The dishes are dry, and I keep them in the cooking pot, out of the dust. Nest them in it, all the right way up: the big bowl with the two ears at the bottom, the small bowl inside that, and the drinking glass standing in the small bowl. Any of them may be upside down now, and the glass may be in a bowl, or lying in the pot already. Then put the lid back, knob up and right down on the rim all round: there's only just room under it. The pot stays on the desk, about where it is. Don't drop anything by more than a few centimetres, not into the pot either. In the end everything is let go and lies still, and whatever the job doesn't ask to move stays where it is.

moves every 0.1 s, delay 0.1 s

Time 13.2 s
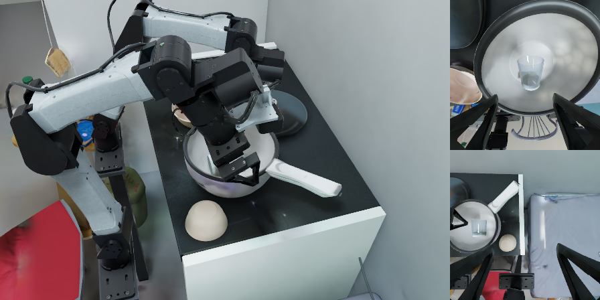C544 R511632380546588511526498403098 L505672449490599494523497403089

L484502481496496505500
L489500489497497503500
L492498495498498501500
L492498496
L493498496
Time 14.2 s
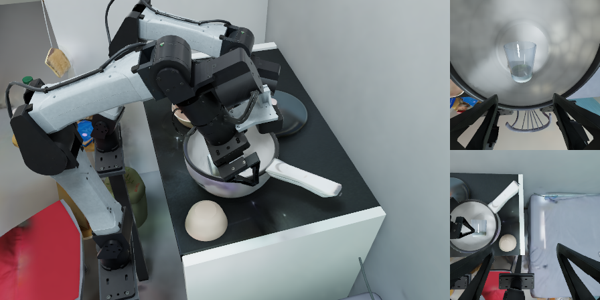C544 R511632380546588511526498403098 L500673443484598490527495404089

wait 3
L499507500500500502500
L499515500501499503500
L497529501502499506500
L498542501503499509500
L497549501503499510500
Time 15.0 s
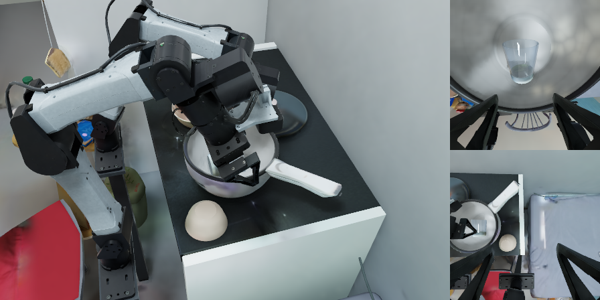C544 R511632380546588511526498403098 L498677443482598490528496404089

L497554501504499511500
L496549502503500509500
L498542502503500506500
L499536502502500504500
L500534502502500504500
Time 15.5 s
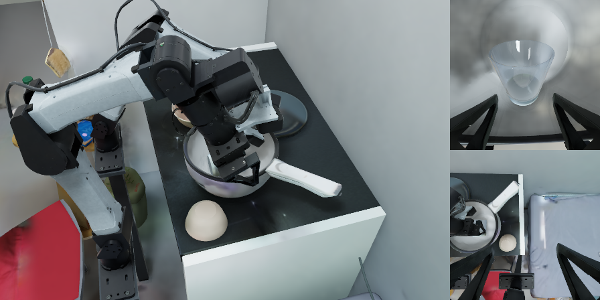C544 R511632380546588511526498403098 L498692442476597492528499404089

L499530502502500505500
L499526502502500505500
L499520502502500504500
L498516502502500503500
L498514502502500504500
